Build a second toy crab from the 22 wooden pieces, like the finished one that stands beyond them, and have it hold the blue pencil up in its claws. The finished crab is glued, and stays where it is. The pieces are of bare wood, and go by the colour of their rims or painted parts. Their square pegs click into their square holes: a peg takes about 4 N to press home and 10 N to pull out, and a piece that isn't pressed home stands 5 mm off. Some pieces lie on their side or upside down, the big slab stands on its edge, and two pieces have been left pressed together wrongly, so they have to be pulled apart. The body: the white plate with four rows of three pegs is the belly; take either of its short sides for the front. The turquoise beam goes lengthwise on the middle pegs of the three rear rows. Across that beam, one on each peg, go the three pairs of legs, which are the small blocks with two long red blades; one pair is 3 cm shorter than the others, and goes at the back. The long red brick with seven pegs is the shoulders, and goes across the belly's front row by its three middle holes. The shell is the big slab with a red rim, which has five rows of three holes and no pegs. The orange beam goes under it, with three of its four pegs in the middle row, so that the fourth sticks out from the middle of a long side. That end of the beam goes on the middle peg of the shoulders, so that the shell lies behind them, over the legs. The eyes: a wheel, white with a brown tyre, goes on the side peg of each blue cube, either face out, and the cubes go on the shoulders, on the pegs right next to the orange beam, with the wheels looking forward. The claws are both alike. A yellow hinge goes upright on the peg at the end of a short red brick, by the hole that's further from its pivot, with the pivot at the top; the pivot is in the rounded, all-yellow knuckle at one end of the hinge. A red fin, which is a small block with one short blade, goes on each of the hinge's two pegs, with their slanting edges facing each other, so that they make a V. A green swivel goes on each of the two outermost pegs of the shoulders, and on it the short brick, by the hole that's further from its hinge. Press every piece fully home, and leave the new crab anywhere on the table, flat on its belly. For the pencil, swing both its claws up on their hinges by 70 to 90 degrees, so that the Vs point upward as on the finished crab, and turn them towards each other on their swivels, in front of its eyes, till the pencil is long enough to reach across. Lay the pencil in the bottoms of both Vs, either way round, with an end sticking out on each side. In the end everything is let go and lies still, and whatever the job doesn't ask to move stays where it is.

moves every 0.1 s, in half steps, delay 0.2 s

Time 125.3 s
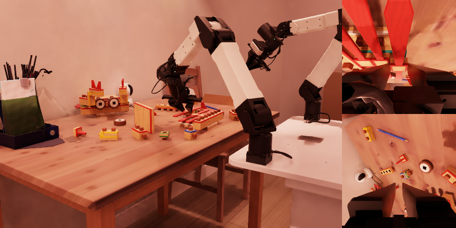C513 R589539636440571536536564433011 L517579583531576557413500549031

L504496499
L503496500
L503500500
L503502500
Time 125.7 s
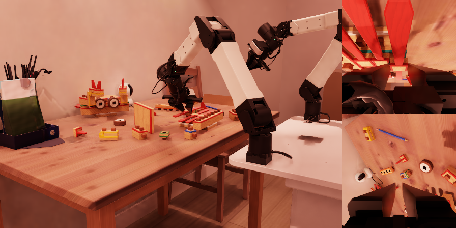C513 R589539636440571536536564433011 L517579583531576557413499549031

L503504500
L503506500
L503506500
L502506499
L502506499
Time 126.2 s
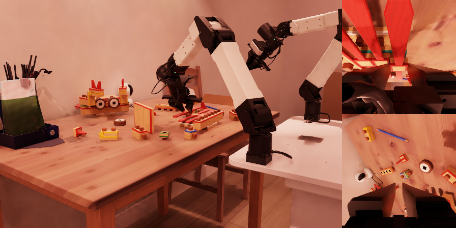C513 R589539636440571536536564433011 L517579583532575558413500549031

L502506499
L502506499
L502506499
L502506499
L502506499
L502506499
L502506499
L502506499
L502506499
L502506499
L502496499
L502486499
L501482504
L499480508
L499482508
L500484507
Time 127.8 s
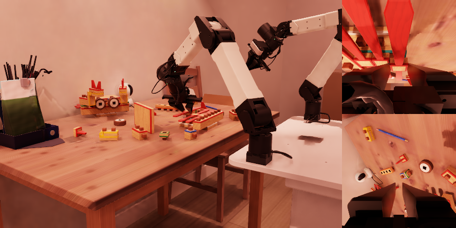C513 R589539636440571536536564433011 L517579583531577556413501549031

L500486507
L500488507
L502490506
L502492506
L502492506
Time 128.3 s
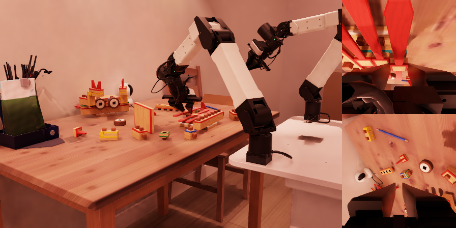C513 R589539636440571536536564433011 L517579583532577555413501549031

L501494504
L501496504
L501496504
L499500506
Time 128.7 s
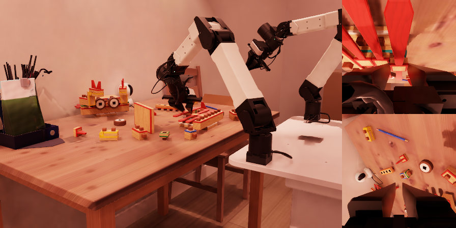C513 R589539636440571536536564433011 L517579583532576556413501549031

L499502506
L499504506
L499506506
L499504506
L499504506
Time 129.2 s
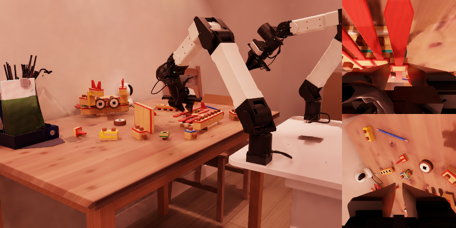C513 R589539636440571536536564433011 L517580583533576557413501549031

L499506506
L499504506
L499504506
L499504506
L499504506
L499506506
L499504506
L499504506
L499504506
L499506506
L499504506
L500500503
L498496501
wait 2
L498498501500500503514
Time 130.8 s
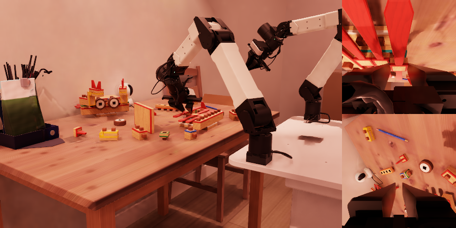C513 R589539636440571536536564433011 L517580583533575557413501549031

L498498501500500503509
hold
L512492499
L512492499504502495500
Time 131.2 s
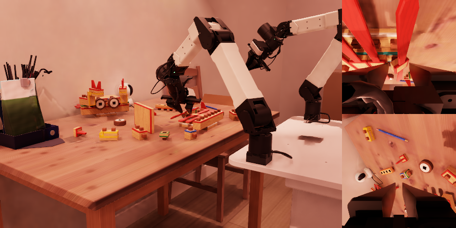C513 R589539636440571536536564433011 L516580584529577557412498548039

L510492500502502496500
L508492501
L506492501
L502492503
